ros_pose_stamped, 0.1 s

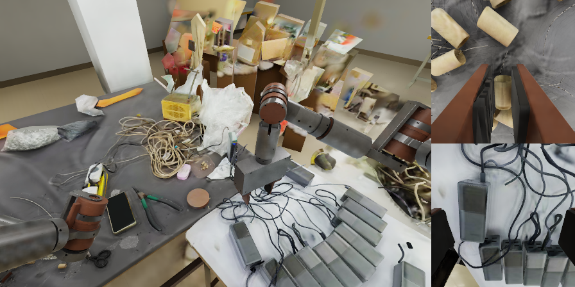R 520 -125 178, -1 0 -100, 44 -90 0, 72. L 372 629 16, 0 1 -100, -36 -93 -1, 11. Base. Camera 152 0 691, 76 -1 -65, -2 -100 -1
right_pose: {position: {x: 0.5201, y: -0.1248, z: 0.1779}, orientation: {x: -0.975, y: -0.224, z: 0.003, w: 0.000}}
right_gripper: {position: 0.0720}
left_pose: {position: {x: 0.3723, y: 0.6289, z: 0.0163}, orientation: {x: -0.983, y: 0.183, z: -0.001, w: 0.005}}
left_gripper: {position: 0.0112}
base: {forward: 0.0000, left: 0.0000, turn_left: 0.000}

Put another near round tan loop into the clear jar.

right_pose: {position: {x: 0.5201, y: -0.1247, z: 0.1780}, orientation: {x: -0.975, y: -0.224, z: 0.003, w: 0.000}}
left_pose: {position: {x: 0.3723, y: 0.6281, z: 0.0164}, orientation: {x: -0.983, y: 0.183, z: -0.001, w: 0.006}}
left_gripper: {position: 0.0000}
base: {forward: 0.0000, left: 0.0000, turn_left: 0.001}
